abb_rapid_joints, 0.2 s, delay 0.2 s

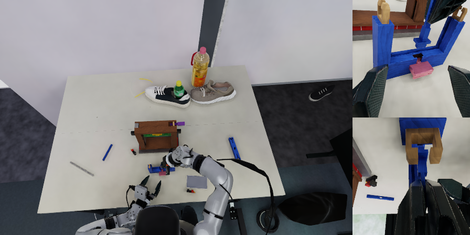R joints -102 -46 102 6 -109 -25 -42, 288 7 96, -3 50 -86, -100 -4 1, 4. L joints -12 58 -72 -28 -39 -24 39, 232 49 62, 87 -46 -18, -43 -88 19, 59. Camera 36 -40 1035, 47 -3 -88, -5 -100 1
T_ROB_R: MoveAbsJ [-102.3,-46.1,101.7,5.8,-108.6,-25.1,-42.3], vmax, fine, tool0;
T_ROB_R: g_MoveTo 3.7;
T_ROB_L: MoveAbsJ [-12.4,57.9,-71.6,-28.0,-38.9,-23.9,38.8], vmax, fine, tool0;
T_ROB_L: g_MoveTo 58.6;

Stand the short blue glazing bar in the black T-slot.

T_ROB_R: MoveAbsJ [-102.5,-45.0,105.0,6.7,-107.4,-22.2,-41.0], vmax, fine, tool0;
T_ROB_R: g_MoveTo 0.0;
T_ROB_L: g_MoveTo 59.6;
